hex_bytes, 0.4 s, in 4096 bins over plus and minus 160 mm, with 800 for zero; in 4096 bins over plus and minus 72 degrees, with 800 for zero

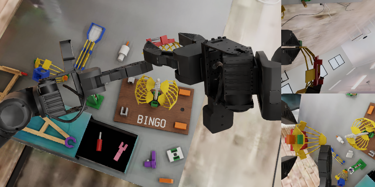R 55 589 329, -33 68 65, -93 -13 -34, 72. L 16 687 318, 93 13 34, 29 -84 -46, 4. Camera 1013, 0 94 33, 100 0 0

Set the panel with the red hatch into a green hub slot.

7FD80283780080080055B800800800800800800FFF
